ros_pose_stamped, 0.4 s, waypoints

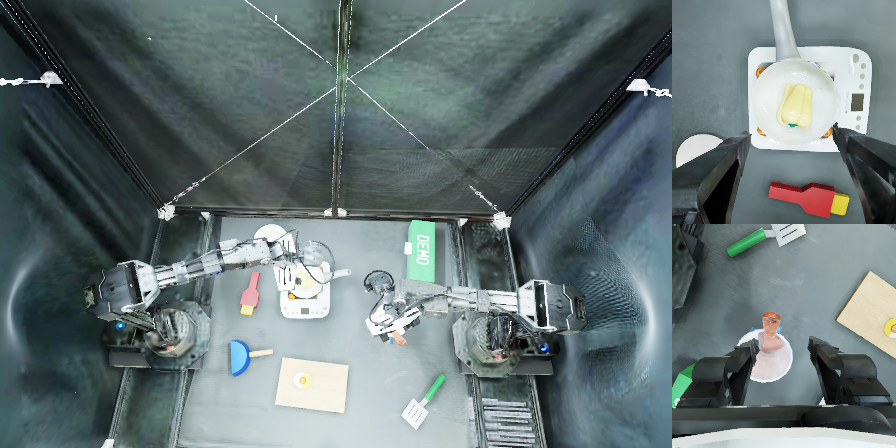R -14 -163 213, -20 -8 -98, -44 90 1, 51. L 171 102 172, 14 -35 -93, -99 -9 -12, 61. Camera -206 16 1263, 43 -2 -90, 2 -100 3
right_pose: {position: {x: -0.0140, y: -0.1630, z: 0.2126}, orientation: {x: 0.223, y: -0.969, z: 0.019, w: 0.106}}
right_gripper: {position: 0.0513}
left_pose: {position: {x: 0.1706, y: 0.1021, z: 0.1718}, orientation: {x: 0.718, y: -0.669, z: 0.175, w: 0.080}}
left_gripper: {position: 0.0614}

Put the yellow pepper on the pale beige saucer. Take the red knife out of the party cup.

right_pose: {position: {x: -0.0129, y: -0.1859, z: 0.1946}, orientation: {x: 0.145, y: -0.970, z: 0.043, w: 0.190}}
right_gripper: {position: 0.0504}
left_pose: {position: {x: 0.1701, y: 0.0929, z: 0.1303}, orientation: {x: 0.671, y: -0.741, z: -0.001, w: -0.002}}
